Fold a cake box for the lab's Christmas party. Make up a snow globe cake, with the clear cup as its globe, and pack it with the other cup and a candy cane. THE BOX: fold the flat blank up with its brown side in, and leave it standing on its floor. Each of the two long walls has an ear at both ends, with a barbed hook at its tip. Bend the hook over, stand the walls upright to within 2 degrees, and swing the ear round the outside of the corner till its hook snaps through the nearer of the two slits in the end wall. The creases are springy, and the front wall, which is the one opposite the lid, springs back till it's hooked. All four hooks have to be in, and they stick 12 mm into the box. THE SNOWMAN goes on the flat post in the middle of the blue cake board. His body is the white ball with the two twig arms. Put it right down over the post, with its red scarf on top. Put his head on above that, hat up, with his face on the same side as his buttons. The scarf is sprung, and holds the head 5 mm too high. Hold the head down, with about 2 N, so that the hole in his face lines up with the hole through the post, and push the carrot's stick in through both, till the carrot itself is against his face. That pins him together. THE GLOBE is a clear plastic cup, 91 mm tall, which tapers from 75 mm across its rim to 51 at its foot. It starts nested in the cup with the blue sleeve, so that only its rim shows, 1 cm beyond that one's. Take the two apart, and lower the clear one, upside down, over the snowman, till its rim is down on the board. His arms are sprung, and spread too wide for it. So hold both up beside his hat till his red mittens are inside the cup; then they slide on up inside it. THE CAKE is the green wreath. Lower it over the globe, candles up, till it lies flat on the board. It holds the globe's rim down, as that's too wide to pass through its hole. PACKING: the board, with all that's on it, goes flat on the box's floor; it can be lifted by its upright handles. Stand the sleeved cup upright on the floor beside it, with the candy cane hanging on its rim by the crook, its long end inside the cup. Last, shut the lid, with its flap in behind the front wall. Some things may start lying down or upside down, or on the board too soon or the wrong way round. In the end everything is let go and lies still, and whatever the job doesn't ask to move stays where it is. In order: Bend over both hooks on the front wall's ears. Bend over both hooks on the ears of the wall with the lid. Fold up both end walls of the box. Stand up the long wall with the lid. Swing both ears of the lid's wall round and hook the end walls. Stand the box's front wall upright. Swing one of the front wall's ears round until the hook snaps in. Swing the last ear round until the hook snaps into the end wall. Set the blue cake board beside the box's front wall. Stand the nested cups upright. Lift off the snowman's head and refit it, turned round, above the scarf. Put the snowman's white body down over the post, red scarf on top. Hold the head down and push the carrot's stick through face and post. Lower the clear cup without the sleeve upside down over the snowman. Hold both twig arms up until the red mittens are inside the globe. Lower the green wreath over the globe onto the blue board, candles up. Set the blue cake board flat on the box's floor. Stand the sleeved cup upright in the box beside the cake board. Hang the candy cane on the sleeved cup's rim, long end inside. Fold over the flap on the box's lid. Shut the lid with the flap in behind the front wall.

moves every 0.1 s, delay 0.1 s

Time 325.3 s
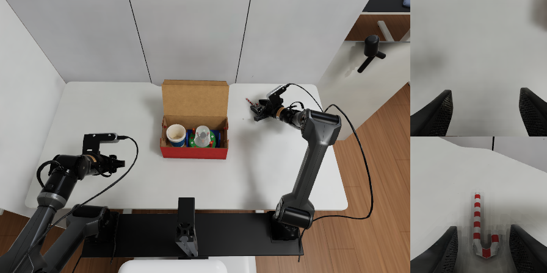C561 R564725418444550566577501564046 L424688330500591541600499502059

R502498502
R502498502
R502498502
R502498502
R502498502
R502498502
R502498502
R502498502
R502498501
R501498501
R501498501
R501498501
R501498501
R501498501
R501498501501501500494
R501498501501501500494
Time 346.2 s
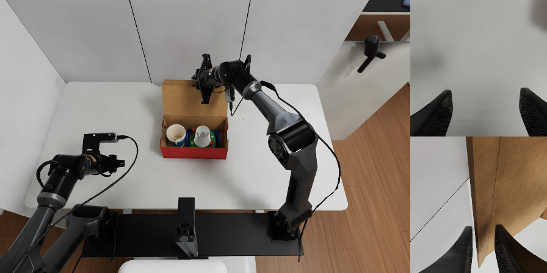C561 R496668400450573547496552415002 L424688330500591541600499502060

R499508498
R499508498
R499508498
R499508497505499500499
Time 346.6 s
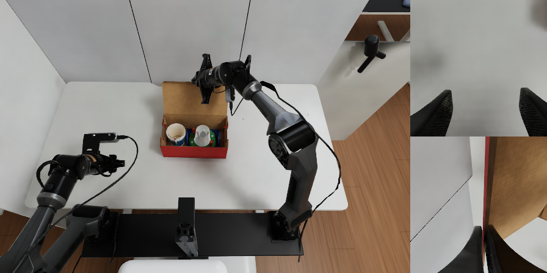C561 R496668400450573547497553415002 L424688330500591541600499502060

R499507497513499500499
R499507497519499500499
R499507497522499500499
R499506497522500500499
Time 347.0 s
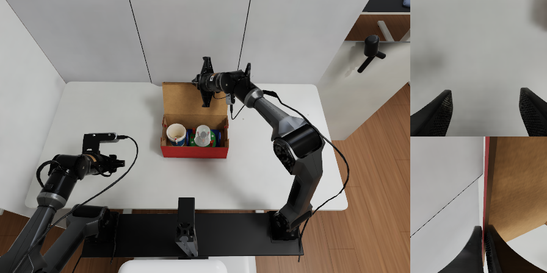C561 R496668400448562559498568427002 L424688330500591541600499502060

R499505498523500500499
R499504498522501501499
R499503498523501500499
R499502498523501500499
